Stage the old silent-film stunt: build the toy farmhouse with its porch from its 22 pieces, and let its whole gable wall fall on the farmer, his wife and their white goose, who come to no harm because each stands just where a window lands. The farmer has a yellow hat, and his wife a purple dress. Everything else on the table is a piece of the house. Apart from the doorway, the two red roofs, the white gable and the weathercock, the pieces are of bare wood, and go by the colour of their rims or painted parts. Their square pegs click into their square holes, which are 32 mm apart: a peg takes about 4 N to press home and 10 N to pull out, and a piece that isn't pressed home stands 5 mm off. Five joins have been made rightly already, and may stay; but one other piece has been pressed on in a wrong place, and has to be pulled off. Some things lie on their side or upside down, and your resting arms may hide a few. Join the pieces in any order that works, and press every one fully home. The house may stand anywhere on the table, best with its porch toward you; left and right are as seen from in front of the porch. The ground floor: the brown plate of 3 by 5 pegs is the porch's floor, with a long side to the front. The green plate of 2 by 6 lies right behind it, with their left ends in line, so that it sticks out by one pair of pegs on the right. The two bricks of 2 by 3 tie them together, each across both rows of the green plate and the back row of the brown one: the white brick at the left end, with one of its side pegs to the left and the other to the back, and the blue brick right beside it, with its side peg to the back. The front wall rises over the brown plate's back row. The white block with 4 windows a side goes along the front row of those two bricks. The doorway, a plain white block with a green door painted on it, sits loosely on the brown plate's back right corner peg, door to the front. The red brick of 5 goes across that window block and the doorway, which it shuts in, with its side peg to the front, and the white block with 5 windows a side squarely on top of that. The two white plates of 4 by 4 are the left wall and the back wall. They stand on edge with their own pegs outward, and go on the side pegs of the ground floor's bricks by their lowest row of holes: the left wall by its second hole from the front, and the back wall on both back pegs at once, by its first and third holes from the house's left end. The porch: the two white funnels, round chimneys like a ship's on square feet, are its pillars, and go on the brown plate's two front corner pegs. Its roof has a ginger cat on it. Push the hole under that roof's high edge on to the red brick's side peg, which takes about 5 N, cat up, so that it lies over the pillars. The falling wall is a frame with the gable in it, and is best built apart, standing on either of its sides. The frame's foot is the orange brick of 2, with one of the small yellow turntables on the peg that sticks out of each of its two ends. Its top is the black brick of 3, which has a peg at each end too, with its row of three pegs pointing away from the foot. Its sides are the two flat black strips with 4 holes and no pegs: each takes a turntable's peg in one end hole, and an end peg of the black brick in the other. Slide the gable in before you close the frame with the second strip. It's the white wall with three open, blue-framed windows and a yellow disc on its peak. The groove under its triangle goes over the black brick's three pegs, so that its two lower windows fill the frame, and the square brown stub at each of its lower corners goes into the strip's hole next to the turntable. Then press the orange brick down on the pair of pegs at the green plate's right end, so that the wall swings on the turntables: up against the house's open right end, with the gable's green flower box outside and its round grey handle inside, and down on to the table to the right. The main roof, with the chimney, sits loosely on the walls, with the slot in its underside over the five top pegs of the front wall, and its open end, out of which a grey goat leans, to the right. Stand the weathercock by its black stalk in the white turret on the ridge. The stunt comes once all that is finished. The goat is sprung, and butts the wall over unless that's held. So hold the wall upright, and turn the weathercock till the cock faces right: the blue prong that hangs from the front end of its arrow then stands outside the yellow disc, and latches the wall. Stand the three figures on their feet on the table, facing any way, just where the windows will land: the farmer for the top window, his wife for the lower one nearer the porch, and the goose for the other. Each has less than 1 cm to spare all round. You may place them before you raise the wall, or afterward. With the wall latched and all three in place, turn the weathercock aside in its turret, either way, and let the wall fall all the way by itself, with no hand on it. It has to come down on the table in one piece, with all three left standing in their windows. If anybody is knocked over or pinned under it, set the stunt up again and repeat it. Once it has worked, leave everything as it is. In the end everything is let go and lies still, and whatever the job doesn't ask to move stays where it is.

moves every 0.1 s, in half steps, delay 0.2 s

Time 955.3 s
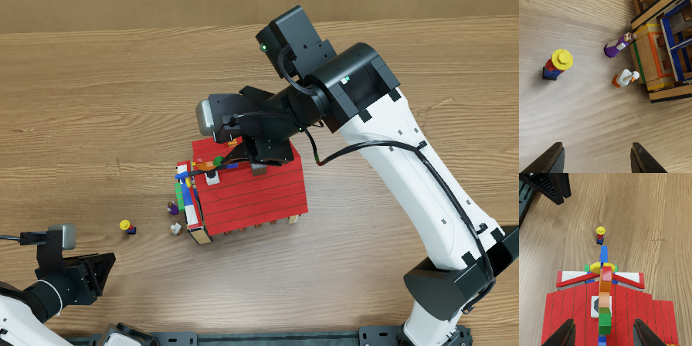C570 R485642309429569486477495597032 L432689279541570559588452496034

R497534503490502494500 L503498503
R496532505492502494500 L503498503502498494500
R496532505492502494500 L502496505
R497532503490502494500 L502496505
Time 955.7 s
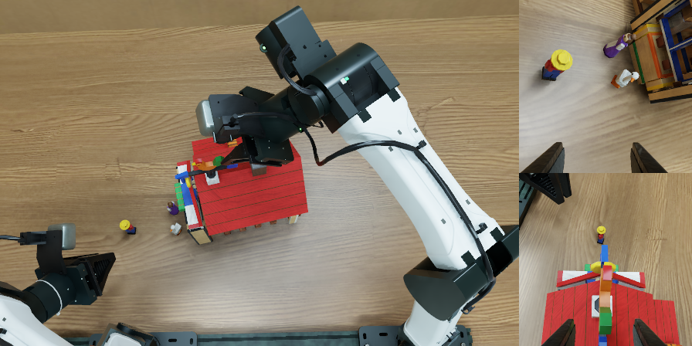C570 R485642309429570486477496597032 L432689279541570559587451496034

R497534503490502494500 L503496503
R497534503490502494500 L503496503
R497532503492502494500 L502498505
R497532503490502494500 L502498505
R497532503490502494500 L503496503
R497532503492502494500 L503496503
R497532503492502494500 L503498503
R497532503490502494500 L502498505
R497532503490502494500 L503498503
R497530503492502494500 L503496503
R497532503492502494500 L503496503
R497532503490502494500 L502498505
R497532503490502494500 L502498505
R497530503490502494500 L503496503
R497530503490502494500 L503496503
R497530503490502494500 L503498503
R497530503492502494500 L502498505
R497530503492502494500 L503498503
R497526501492502494500 L503496503
R497526501492502494500 L503496503
